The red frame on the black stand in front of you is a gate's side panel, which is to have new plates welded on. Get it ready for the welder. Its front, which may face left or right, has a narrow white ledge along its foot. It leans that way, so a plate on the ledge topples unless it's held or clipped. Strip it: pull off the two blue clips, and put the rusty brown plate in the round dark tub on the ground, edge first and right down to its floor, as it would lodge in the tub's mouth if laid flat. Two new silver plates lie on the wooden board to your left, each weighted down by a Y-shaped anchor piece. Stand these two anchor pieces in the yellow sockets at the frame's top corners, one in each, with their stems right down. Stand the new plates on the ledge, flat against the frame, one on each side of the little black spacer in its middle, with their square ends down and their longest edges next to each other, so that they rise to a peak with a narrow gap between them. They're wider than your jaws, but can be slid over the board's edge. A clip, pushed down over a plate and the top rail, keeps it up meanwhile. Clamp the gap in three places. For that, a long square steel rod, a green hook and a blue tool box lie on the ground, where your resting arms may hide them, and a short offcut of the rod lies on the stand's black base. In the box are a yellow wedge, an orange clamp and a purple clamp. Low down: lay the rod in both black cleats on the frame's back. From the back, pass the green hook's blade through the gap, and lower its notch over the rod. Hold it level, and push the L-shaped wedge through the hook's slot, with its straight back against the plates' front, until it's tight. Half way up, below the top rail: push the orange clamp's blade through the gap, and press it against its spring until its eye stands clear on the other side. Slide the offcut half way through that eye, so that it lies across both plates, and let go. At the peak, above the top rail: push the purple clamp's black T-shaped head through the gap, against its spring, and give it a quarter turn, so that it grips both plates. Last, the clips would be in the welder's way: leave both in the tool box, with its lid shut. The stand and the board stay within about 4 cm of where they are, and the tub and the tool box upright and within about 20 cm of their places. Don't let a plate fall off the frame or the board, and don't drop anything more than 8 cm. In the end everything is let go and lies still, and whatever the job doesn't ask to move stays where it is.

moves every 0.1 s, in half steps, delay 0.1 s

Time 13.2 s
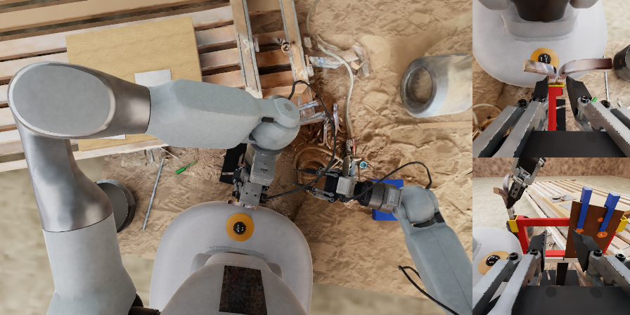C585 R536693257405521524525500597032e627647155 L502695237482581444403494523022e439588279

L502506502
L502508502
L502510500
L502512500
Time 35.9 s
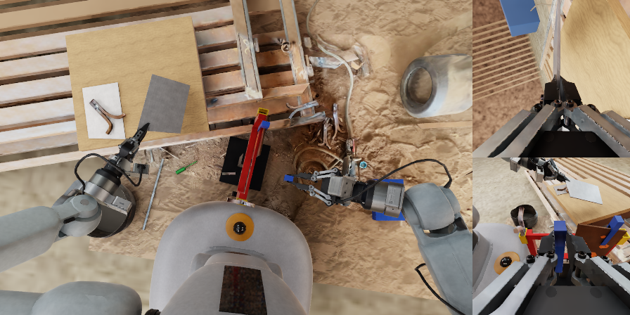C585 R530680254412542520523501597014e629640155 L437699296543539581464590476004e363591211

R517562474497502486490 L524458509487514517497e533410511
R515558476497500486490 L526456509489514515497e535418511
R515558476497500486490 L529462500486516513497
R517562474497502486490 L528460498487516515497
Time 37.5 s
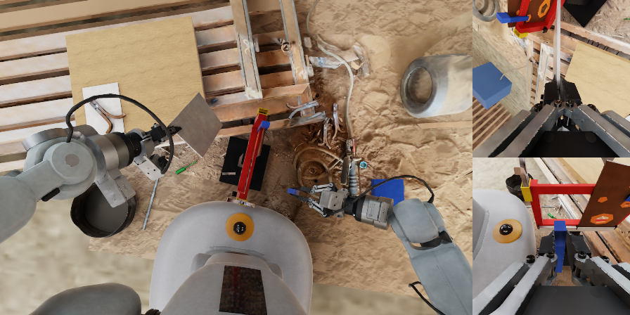C585 R535700246420557520524500597014e628638149 L467668283543584533420553472004e394544206

L544456478491516514497
L525470495496508509497e522486495
L527470492496508509497e520488500
L541464479490512510497
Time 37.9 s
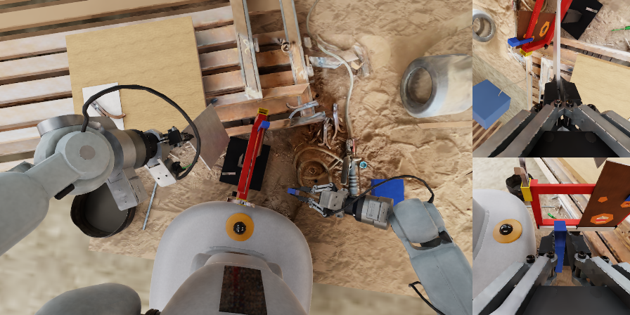C585 R535700246420557520524500597014e628638149 L474662278539589523413544476004e403538205

L550456477488516513497
L525472495495508507497
L527472494495508507497
L538464478488512513497
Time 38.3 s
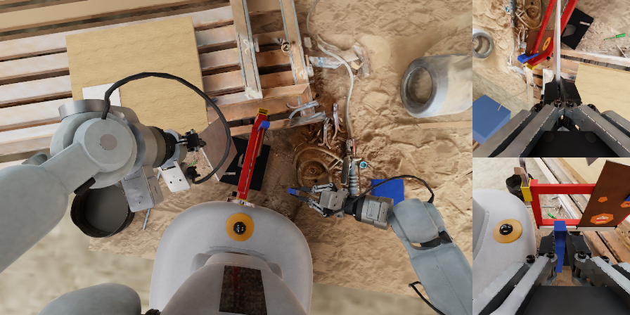C585 R535700246420557520524500597014e628638149 L482656272534593513409536481004e410534206

L551454479488516513497e527492521
L530472496495508507497e487508527
L535472491495508505497
L544466476488512511497
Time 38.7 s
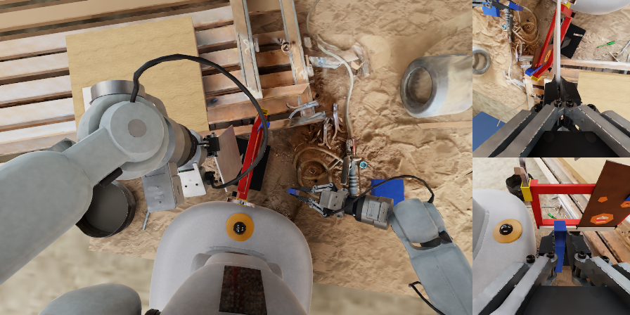C585 R535700246420557520524500597014e628638149 L489650267527596503405527487004e415533210

L555458478488516513497e525498542
L558466486488512511497e516508566
L570474483485512507497
L557484490490510508497
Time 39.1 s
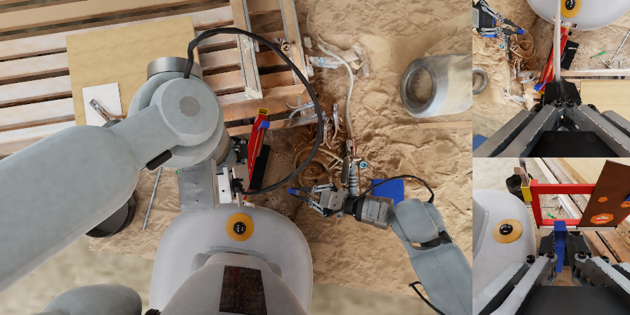C585 R535700246420557520524500597014e628638149 L501644261518598489402518495004e422533220

L557500498489506506497e529520578
L566512500485504505497e526534603
L567514496484504501497
L560524504488504503497
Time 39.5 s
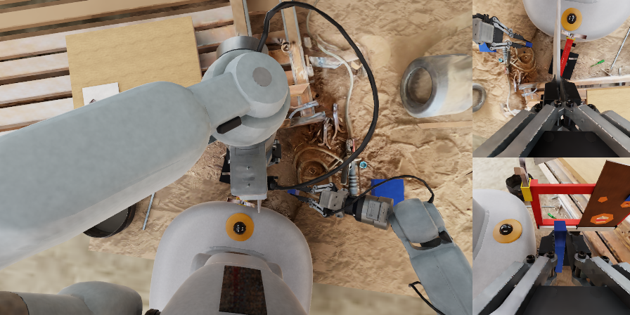C585 R535700246420557520524500597014e628638149 L512646259513597479401513498004e432537235

L557538506489504506497e544546591
L550540506489504506497e531558598
L539546502489508506497
L528558504492512510497
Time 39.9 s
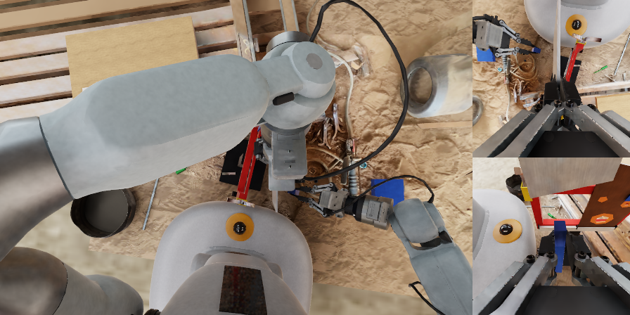C585 R535700246420557520524500597014e628638149 L522655260507596472400508502004e441546250

L519554504492510510497e535562568
L505556505494512511497e519570572
L500562502496514511497
L498568498497516513497
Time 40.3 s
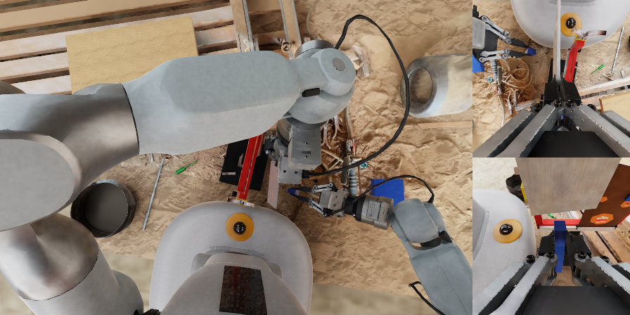C585 R535700246420557520524500597014e628638149 L523668260495595468401499513004e448557262

L498540502498510509497e515552540
L495542505498506509497e505562544
L497556503496508509497
L492566500497512513497
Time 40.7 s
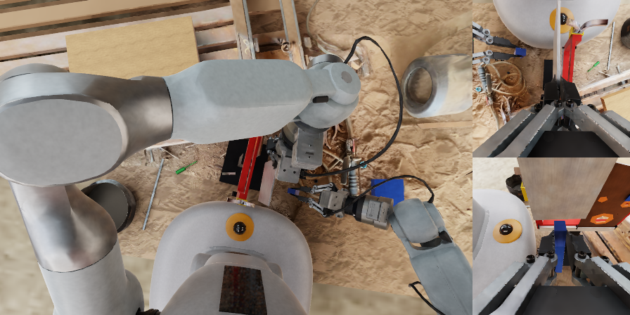C585 R535700246420557520524500597014e628638149 L522679260486593467403492521004e454567269

L494542501498508509497
L495534505499502506497e505546523
L494536509499498506497e500550527
L498534500497498505497
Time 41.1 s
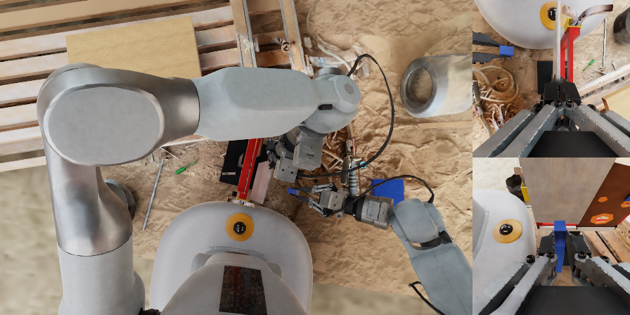C585 R535700246420557520524500597014e628638149 L520688260479592467404487525004e458575273

L499524504
L497520503499500504497
L495518503e503528512
L498514502499498504497
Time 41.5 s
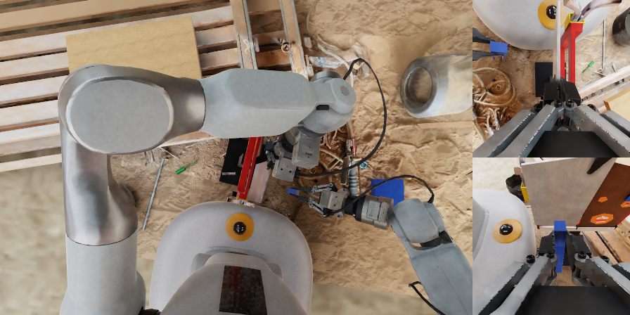C585 R535700246420557520524500597014e628638149 L520693260477591466404485526004e459581275

L499510504
L501512504
L498512502
L498512500
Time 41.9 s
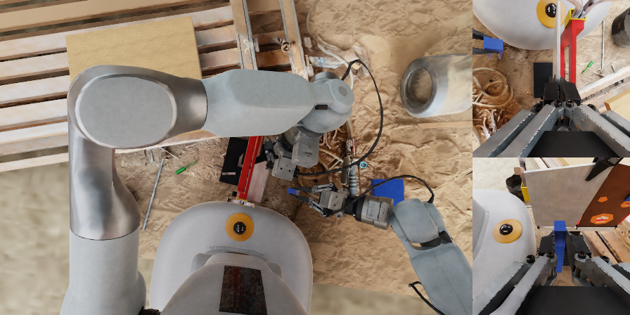C585 R535700246420557520524500597014e628638149 L519695261476591466405484525004e459584277

L498506502
hold
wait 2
L495504507500498502497
L490508510
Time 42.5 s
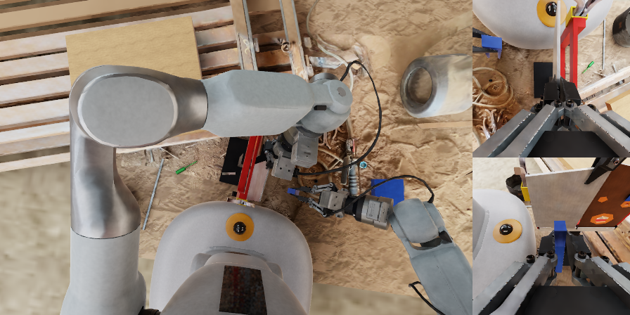C585 R535700246420557520524500597014e628638149 L519696261476591466404484525004e459585277

L490508508
L493506508
L495506507
L496504511
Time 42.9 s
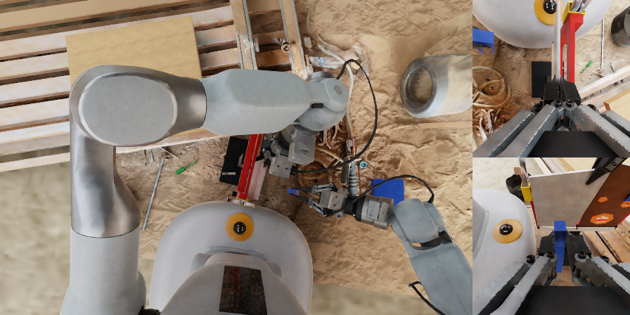C585 R535700246420557520524500597014e628638149 L518697262475591466405483525004e459585277

L497500515
L495500513e495510505
L492500510e491510504
L494504501
